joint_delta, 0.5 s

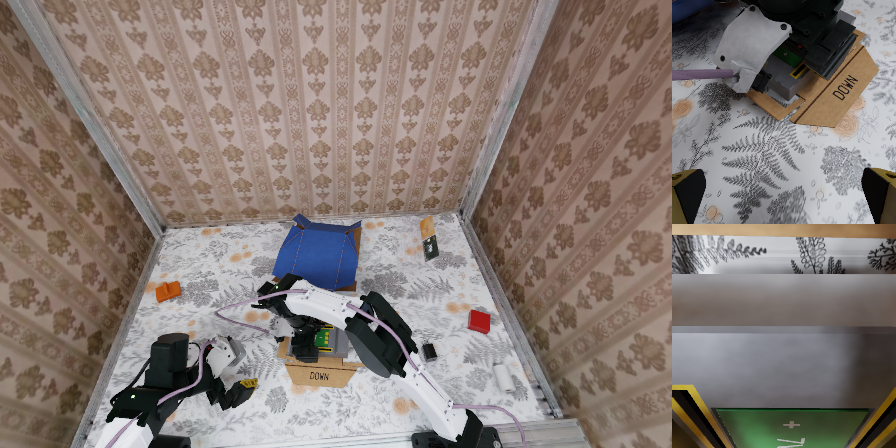R joints 52 138 114 -78 7 -30, 271 8 33, -3 -24 -97, 99 -13 0, 82. L joints -9 40 21 -31 36 35, 184 177 119, 42 -66 -62, -84 -54 1, 93. Camera -89 -35 896, 67 -4 -74, -7 -100 -1

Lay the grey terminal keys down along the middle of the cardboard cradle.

R438269272581495549459 L500500500500500500501
